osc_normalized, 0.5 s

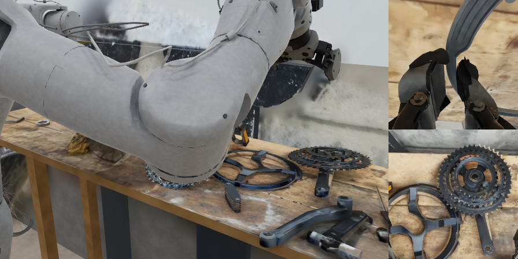R 581 -360 231, 74 16 -65, 24 -97 3, 120. L 379 377 62, -2 -1 -100, 37 -93 0, 7. Camera -110 -767 360, 64 70 -32, 74 -67 0

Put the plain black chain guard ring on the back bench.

[0.139, -0.031, -0.220, -0.029, 0.097, -0.037, -1.00, 0.175, -0.235, 0.163, 0.004, -0.007, -0.067, 1.00]
